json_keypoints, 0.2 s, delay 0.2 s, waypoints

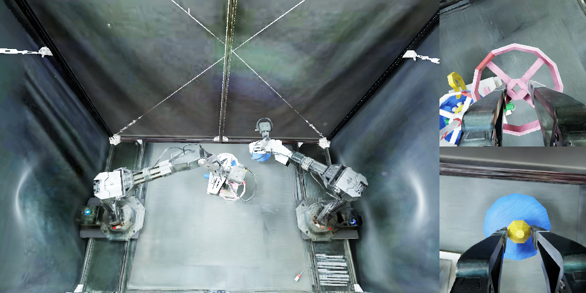R 330 -204 139, 46 -2 -89, 9 -99 7, 26. L 66 -28 324, -20 -52 -83, -93 37 -1, 23. Camera -230 48 1236, 46 -3 -89, 0 -100 3
{"right": {"points": [275.0, -201.4, 246.0, 327.7, -180.9, 137.7, 331.9, -226.6, 140.8]}, "left": {"points": [89.9, 34.1, 424.2, 46.1, -20.2, 324.2, 86.3, -36.1, 324.6]}}

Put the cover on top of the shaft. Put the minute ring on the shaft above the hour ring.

{"right": {"points": [273.6, -202.1, 245.3, 327.7, -188.1, 137.7, 330.5, -221.6, 140.1]}, "left": {"points": [152.5, 43.1, 456.6, 129.0, -18.7, 355.3, 159.1, -23.4, 355.7]}}
